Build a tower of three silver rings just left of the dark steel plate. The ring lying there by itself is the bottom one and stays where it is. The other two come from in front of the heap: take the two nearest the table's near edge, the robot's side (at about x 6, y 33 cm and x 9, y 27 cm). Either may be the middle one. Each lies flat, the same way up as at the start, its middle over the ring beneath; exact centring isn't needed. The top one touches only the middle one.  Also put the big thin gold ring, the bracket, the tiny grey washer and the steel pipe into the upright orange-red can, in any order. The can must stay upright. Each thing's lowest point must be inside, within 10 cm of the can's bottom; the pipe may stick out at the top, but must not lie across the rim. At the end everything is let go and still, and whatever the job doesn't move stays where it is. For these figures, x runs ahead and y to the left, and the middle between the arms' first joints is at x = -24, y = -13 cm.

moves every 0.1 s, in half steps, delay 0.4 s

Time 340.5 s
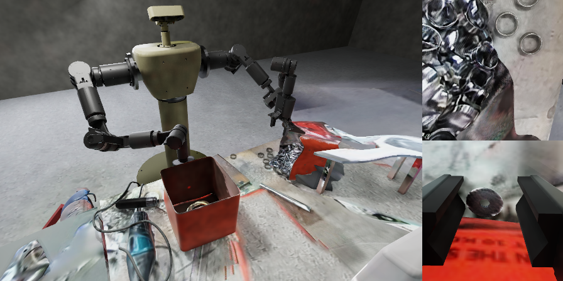C534 R472703433503600492591500541032e400626436 L588656500500600507450494586079e599616544

R502504498
R502504498
hold
hold
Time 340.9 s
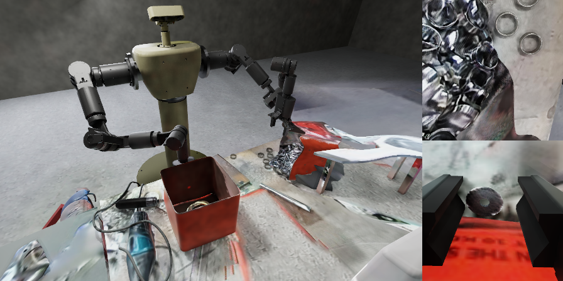C534 R473703433503600493591500541033e400626436 L588656500500600507450494586079e599616544

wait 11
R500504496
R500506494
R500506494500500500495
R502506494500500500495
R502506496498498500495
R495508490498500500494
R502502496500500500495
R497504492498500500494
R502500498500500498494
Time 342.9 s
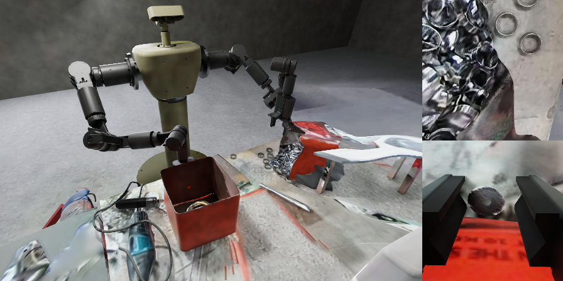C534 R472703432503600494591500540031e400626436 L588656500500600507450494586079e599616544

R502502498500500500495
R496504496500500500494
R500498500500500498494
R500500498500500500495
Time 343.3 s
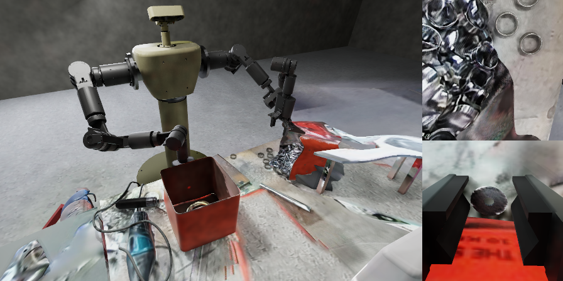C534 R472703432503600493591500541025e400626435 L588656500500600507450494586079e599616544

R502502500500500500494
R502502500500500500495
R502500498500500500494
R500500500500500500495
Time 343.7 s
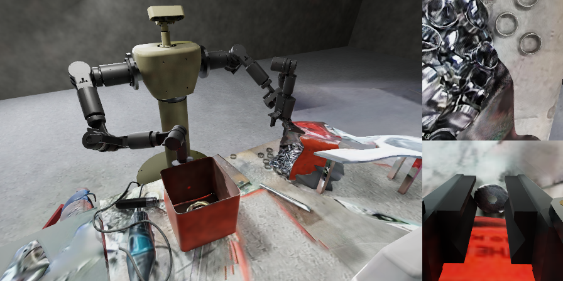C534 R472703432503600493591500541017e399626435 L588656500500600507450494586079e599616544

R500498500500500500495
R500498500500500500495
hold
hold
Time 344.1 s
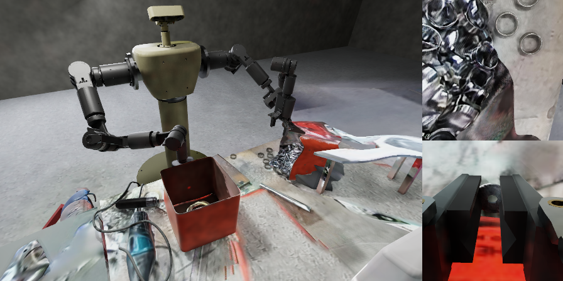C534 R472703432503600493591500541010e399626435 L588656500500600507450494586079e599616544

hold
hold
hold
R497496508
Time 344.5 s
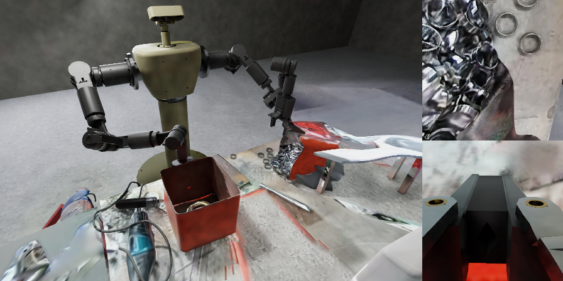C534 R472702432503600493591500541000e399626435 L588656500500600507450494586079e599616544

R493492515
R497496508
R497500510504500500500
R493500516504500502500
R493500516504500502500
R495500514
R495500512502500502500
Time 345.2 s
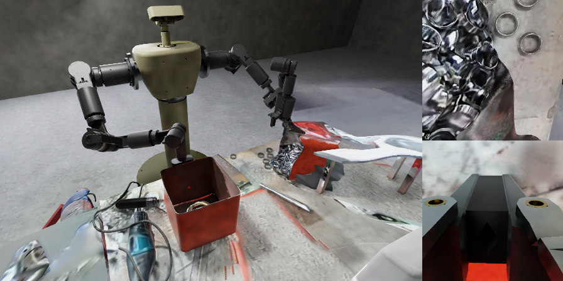C534 R471702434503600493591500541000e399626435 L588656500500600507450494586079e599616544

R497500508
R497500508502500502500
R497500508
R497500508502502500500
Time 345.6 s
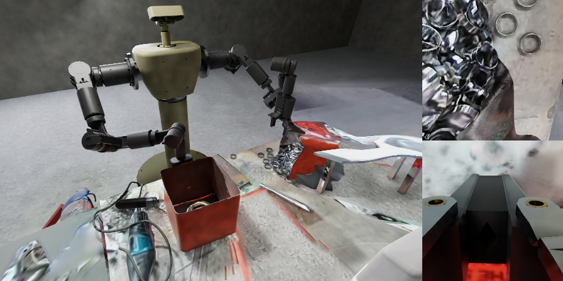C534 R469702437502600496591500541000e398627435 L588656500500600507450494586079e599616544

R497500508504502500500
R497502508
R498500506
R498500506502500502500
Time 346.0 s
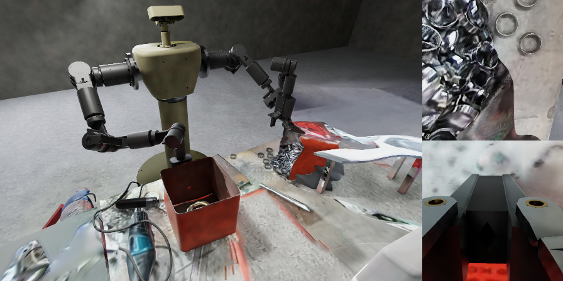C534 R468702438501600497591501541000e398627436 L588656500500600507450494586079e599616544

R498500506
R498500504
R498500504
R498500504
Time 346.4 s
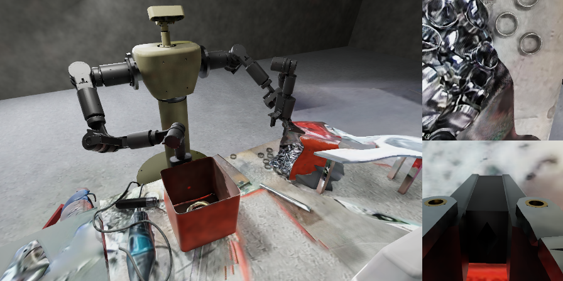C534 R468702440500600499591500541000e398628436 L588656500500600507450494586079e599616544

R498500504
R498500504502500500500
R498500502502500500533
R500500500500500500533
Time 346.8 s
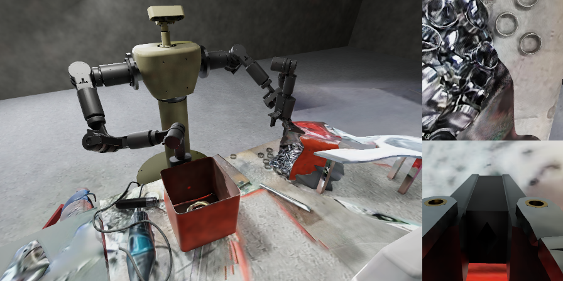C534 R467702440500600499591500541000e398628436 L588656500500600507450494586079e599616544

R500500500500500500524
R500500500500500500506
hold
hold
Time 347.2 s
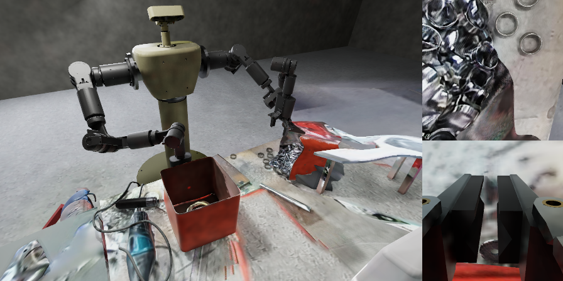C534 R467702441500600500591500541017e398628436 L588656500500600507450494586079e599616544

hold
R502500498
hold
R502500498
R502498496
R502498496
R502500496
hold
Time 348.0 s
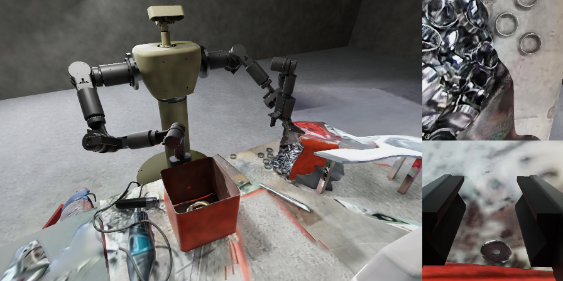C534 R467702441500600500591500541032e398628436 L588656500500600507450494586079e599616544

hold
hold
hold
R506502494500500500510
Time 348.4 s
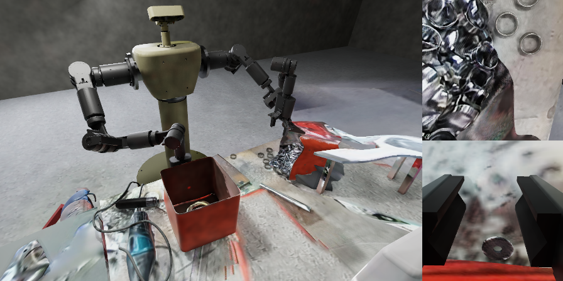C534 R467702440500600500591500540032e398628436 L588656500500600507450494586079e599616544

R509502487498500500510
R509502485496500500508
R509504487
R507504487
R507502489498500498500
R507502491498500498505
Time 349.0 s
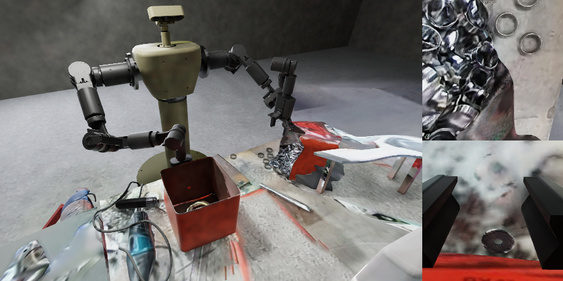C534 R468703438499600499592501540040e399627436 L588656500500600507450494586079e599616544

R505504492498500500505
R503502492
R504502494
R504502494
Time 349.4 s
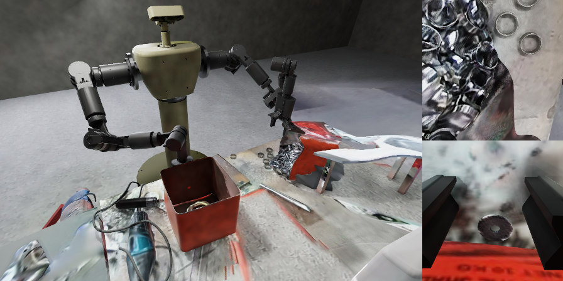C534 R470703436500600498591501540041e400626436 L588656500500600507450494586079e599616544

R506502496
R504502494
R502504496
R504504496
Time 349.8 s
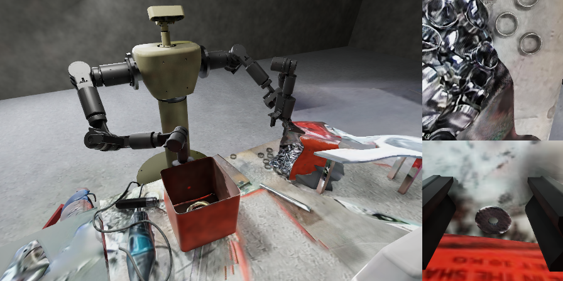C534 R470704435500600497591501541044e400626436 L588656500500600507450494586079e599616544

R504502496
R504502496
R504504496
R504504496
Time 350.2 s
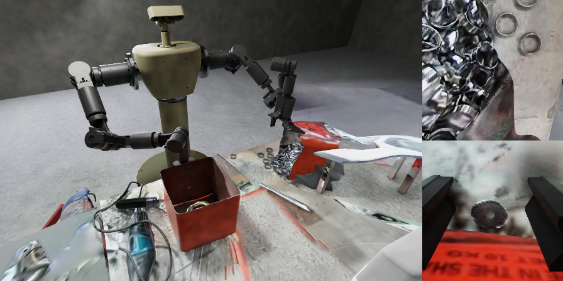C534 R471704434500600498591501542044e401625436 L588656500500600507450494586079e599616544

R504496496
R504492498
R504494498
hold
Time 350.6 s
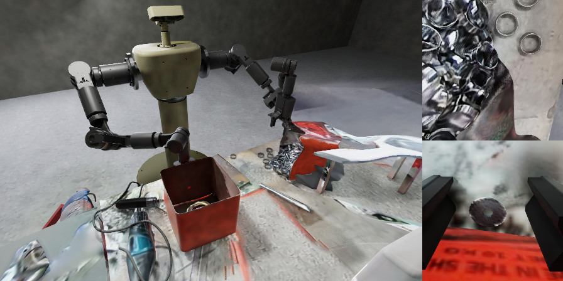C534 R472704434500600498590501543044e402625436 L588656500500600507450494586079e599616544

hold
hold
R500500500500500498495
R500500500500500498495
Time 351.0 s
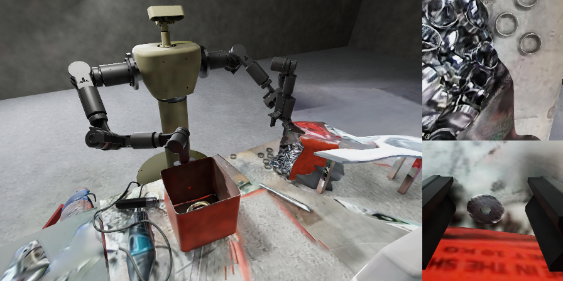C534 R472704433500600497591501542044e402625436 L588656500500600507450494586079e599616544

R500502500500500500495
R500500500500500500495
R500500500500500500495
R500500500500500500495
R500500500500500500495
R500500500500500500495
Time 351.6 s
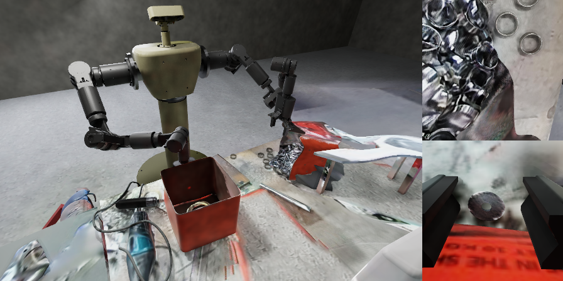C534 R472703433501600497591500541038e401625436 L588656500500600507450494586079e599616544

R500500500500500500495
R500502500500500500495
R500500500500500500495
R502500500500500500495
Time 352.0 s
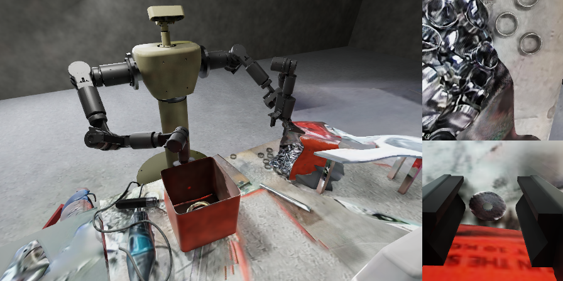C534 R472703433501600497591500541031e401625436 L588656500500600507450494586079e599616544

R502502500500500500495
R500500500500500500495
R500500500500500500495
R502500500500500500495
